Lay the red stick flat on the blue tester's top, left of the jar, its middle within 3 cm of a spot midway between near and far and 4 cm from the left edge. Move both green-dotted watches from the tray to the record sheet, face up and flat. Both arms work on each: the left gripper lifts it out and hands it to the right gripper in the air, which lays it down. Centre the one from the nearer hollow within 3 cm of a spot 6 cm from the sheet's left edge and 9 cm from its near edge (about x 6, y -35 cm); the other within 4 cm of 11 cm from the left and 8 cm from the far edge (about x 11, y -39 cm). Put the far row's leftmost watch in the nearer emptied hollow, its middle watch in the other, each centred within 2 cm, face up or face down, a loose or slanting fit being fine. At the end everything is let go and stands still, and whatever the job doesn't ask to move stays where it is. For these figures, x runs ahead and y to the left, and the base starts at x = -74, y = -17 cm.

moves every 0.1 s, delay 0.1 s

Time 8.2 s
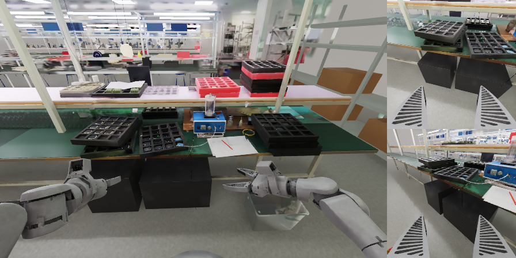C530 R543642381434546560567500574119e588599246 L406627364479564574596499528119e412594225 E500530

B521508491
B521508491
B520508491
B520508491
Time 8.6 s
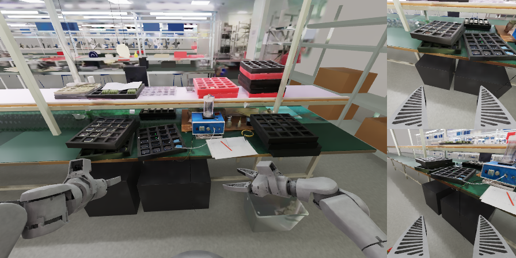C530 R546643384434546560567499574119e592600248 L409628365478564574596499529119e417594227 E500530

B520508491
B520508491
B520508491
B520508491
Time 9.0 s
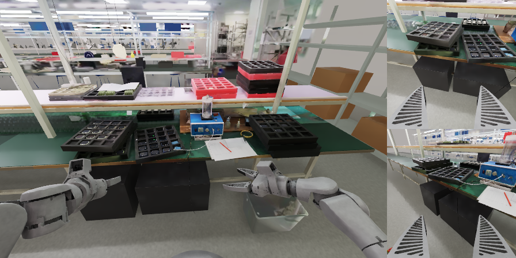C530 R542648383433546559566499575119e590605249 L406633363477564573595499530119e415600225 E500530

B520508491
B520508491
B520508491
B520508491
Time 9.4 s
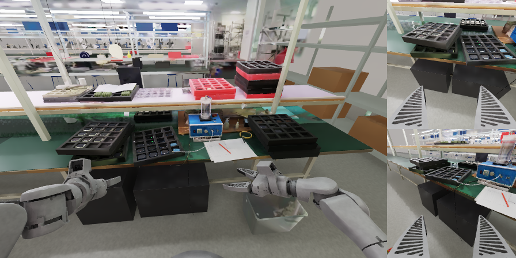C531 R545648378434546560567499574119e591605242 L408633360479564574596499528119e415600221 E500530

B520508491
B520508491
B520508491
B520508491
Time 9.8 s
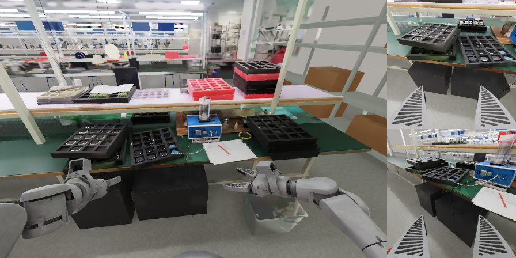C530 R542642380434546560567499574119e588599244 L405627362478564574596499529119e412593223 E500530

B520508491
B520508491
B520508491
B520508491
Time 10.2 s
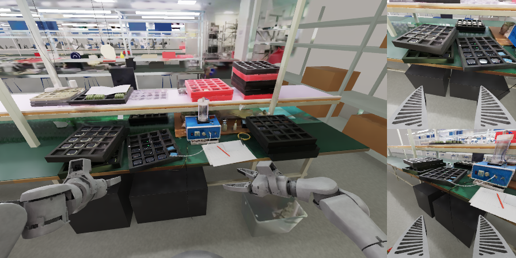C530 R548643377434546560567500574119e593600241 L411628359479564574596499528119e417595220 E500530

B520508491
B520508491
B520508491
B520508491
